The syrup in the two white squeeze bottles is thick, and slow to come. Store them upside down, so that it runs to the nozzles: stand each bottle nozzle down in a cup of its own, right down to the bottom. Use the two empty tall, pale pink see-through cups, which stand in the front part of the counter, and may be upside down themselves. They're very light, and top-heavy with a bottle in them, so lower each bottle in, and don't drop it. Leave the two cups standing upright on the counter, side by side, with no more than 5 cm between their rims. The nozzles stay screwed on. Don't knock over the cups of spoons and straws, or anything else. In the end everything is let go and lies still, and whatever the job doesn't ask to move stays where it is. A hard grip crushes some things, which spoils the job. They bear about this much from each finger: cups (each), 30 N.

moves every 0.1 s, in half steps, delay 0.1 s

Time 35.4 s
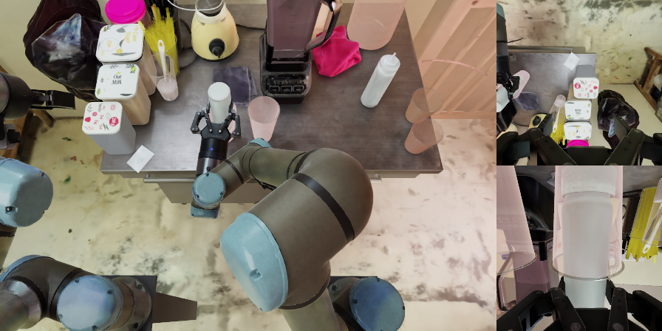C567 R478705393511483598401500511058 L398650353500588547400500500088

R500506500
R500500500
hold
R500498500
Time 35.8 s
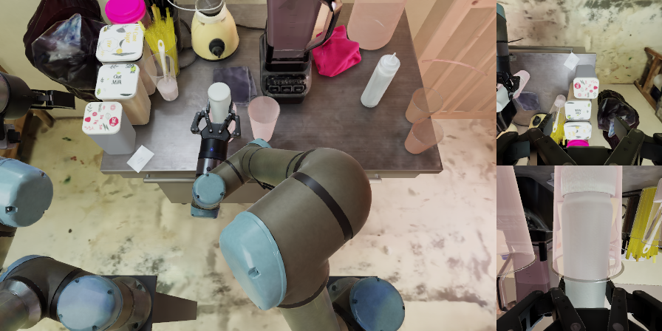C567 R478705393511482598401499511058 L398650353500588547400500500088

R500496500
R499494502
R499494502
R499496502
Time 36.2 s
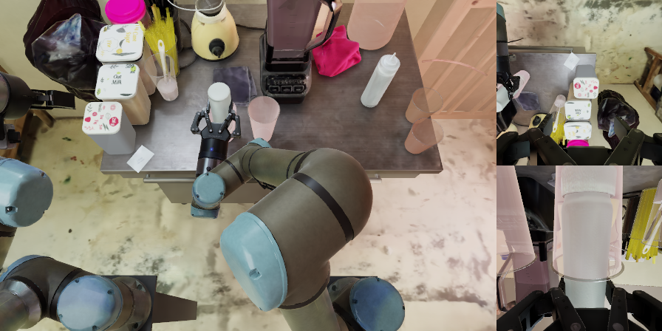C567 R478705393511483598401500511058 L398650353500588547400500500088

hold
hold
R500496500502500501531
R500496500502500501531
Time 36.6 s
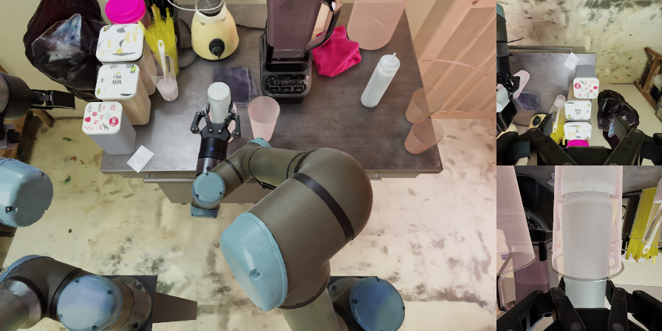C567 R478705394511483598401500511058 L398650353500588547400500500088

R500498500502500501530
R500502500500500500517
R500502500500500500505
hold
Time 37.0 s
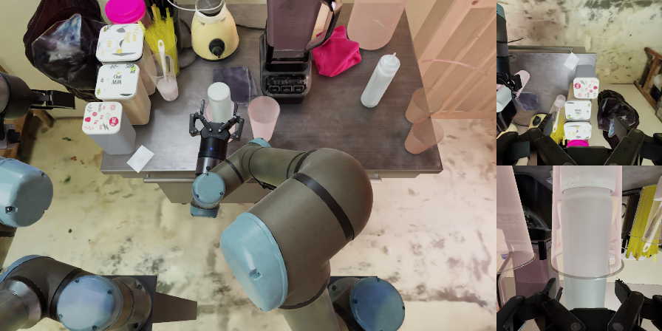C567 R477704394511482598401499511088 L398650353500588547400500500088

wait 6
R497480469
R493458434
R518436411
R546430414
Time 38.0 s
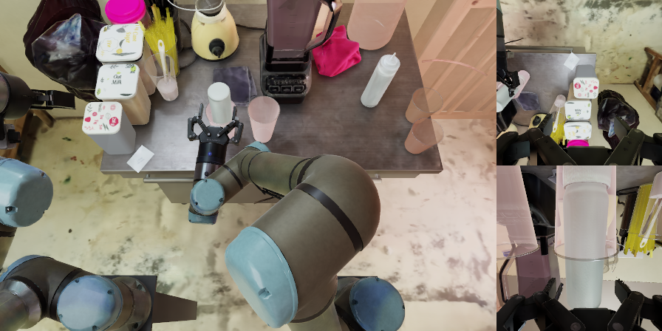C567 R477699385511482598401499511088 L398650353500588547400500500088

R584426437500500500485
R598424456500500500485
R613424479500500500486
R614426484
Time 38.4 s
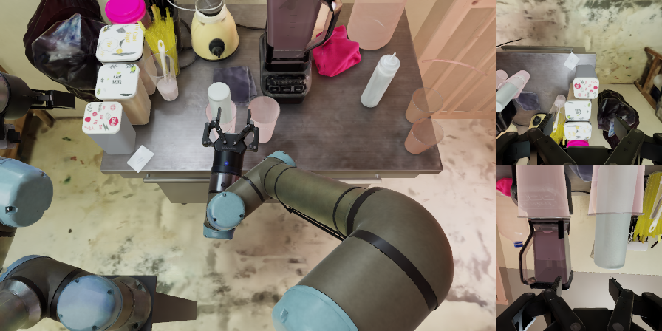C567 R491688376511482598401500511073 L398650353500588547400500500088

R576452492495508456500
R532478495489516409500
R498500499485524372500
R500500500486524373500
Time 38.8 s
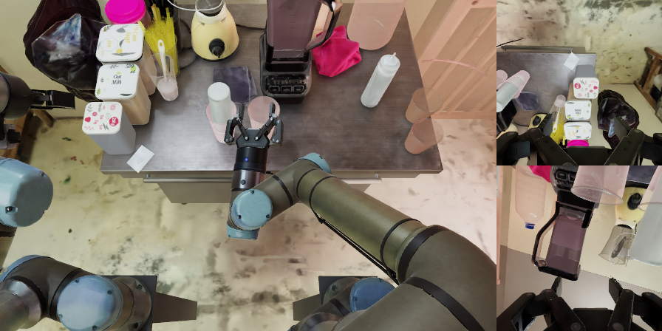C567 R503680374511483598407534516073 L398650353500588547400500500088

R500498500486522373500
R500498500485522375500
R500498500485522375500
R500498500485524375500
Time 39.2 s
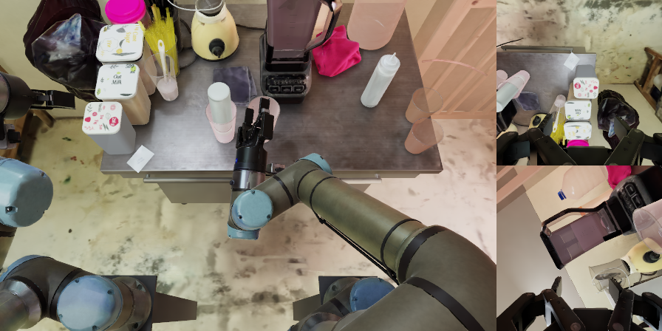C567 R503680374511483598462590520073 L398650353500588547400500500088

R500498500486524373500
R501498498486524373500
R500498500490514419500
R500500500495506465500
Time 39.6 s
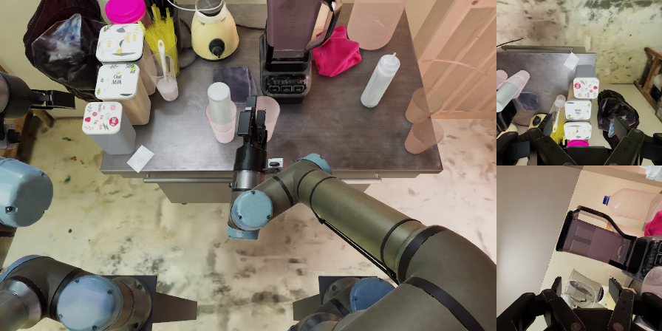C567 R503680374511482598539591512073 L398650353500588547400500500088

hold
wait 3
R509504509499502497500
R531522538494510485500
R569548578486522467500
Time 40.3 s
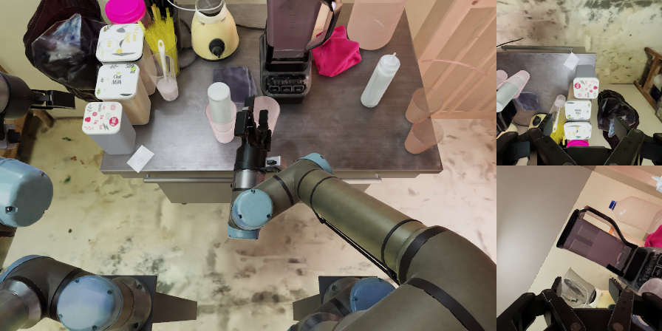C567 R504681375512483598547588509073 L398650353500588547400500500088

R609576612475534451500
R651602631465540439500
R687622637457544434500
R719638628450546433500
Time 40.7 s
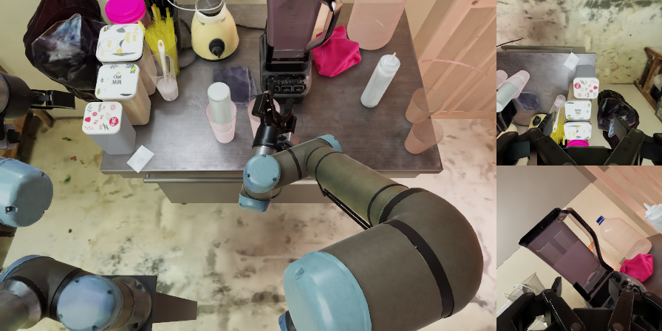C567 R525695395528493596571569484073 L398650353500588547400500500088

R739648609446544437500
R748652582442540444500
R738646554443534454500
R709626528450528463500
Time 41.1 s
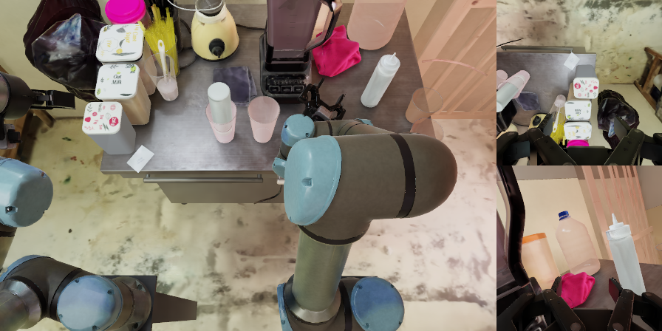C567 R567721413553508585581527447073 L398650353500588547400500500088

R664602510458522472500
R605566501473514483500
R547532499488506493500
R513510498
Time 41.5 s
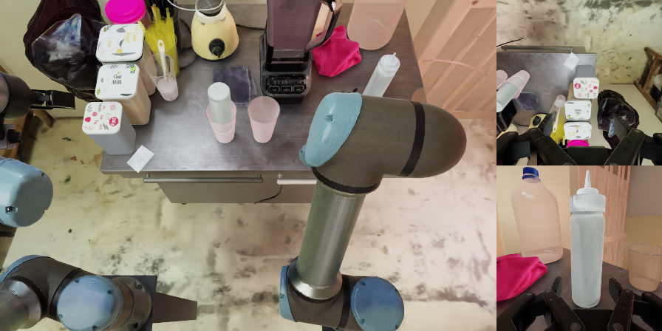C567 R594737416565517574575501434073 L398650353500588547400500500088

hold
hold
hold
R508504507
R515506518
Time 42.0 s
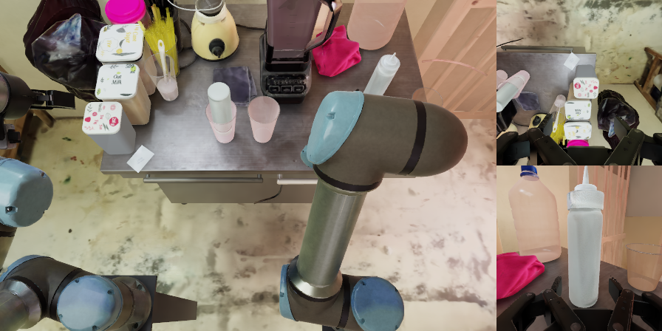C567 R595737416565517574575500434073 L398650353500588547400500500088

R522506526
R522506526
R519504520
R518504521
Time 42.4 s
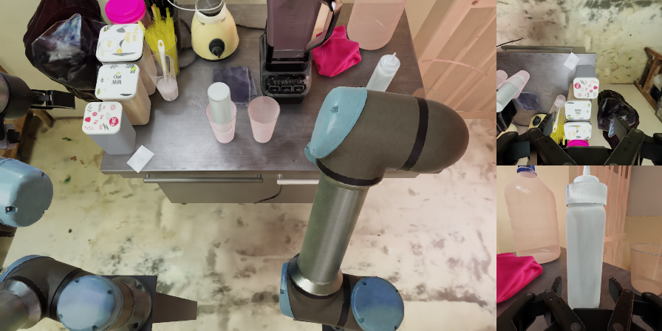C567 R598738420565517574575500434073 L398650353500588547400500500088

R520506522
R522506526
R523506524
R518504521
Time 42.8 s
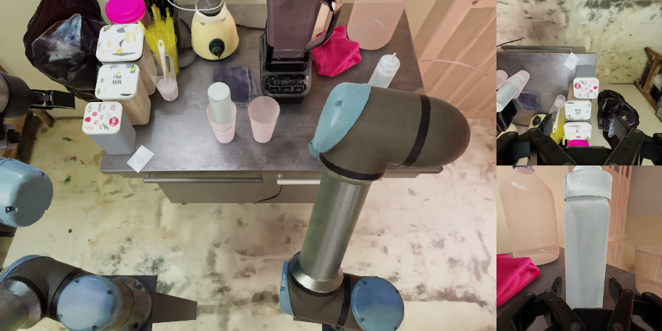C567 R602739424565517574575500434073 L398650353500588547400500500088

R511504513499500502476
R502502505499500502476
R500500500500500500478
R500500500500500500489
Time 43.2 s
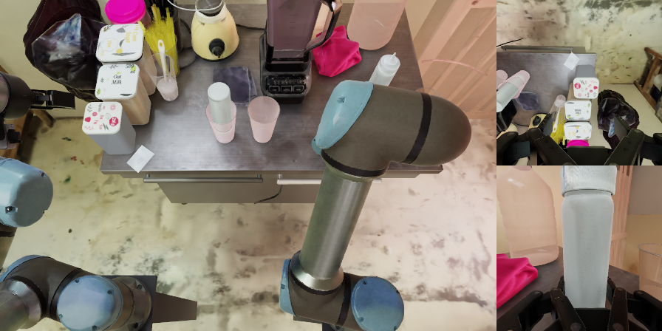C567 R604740426565518574575500434059 L398650353500588547400500500088

R500500500500500500490
R499500502500500500490
hold
hold
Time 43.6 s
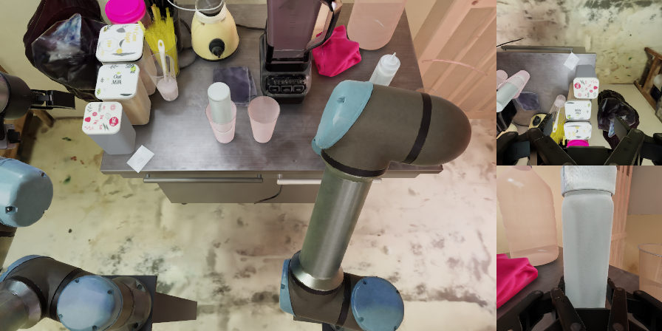C567 R604740426565518574575500434058 L398650353500588547400500500088

hold
hold
R468472484509494505490
R435444468516490512490
R407418457525484516490
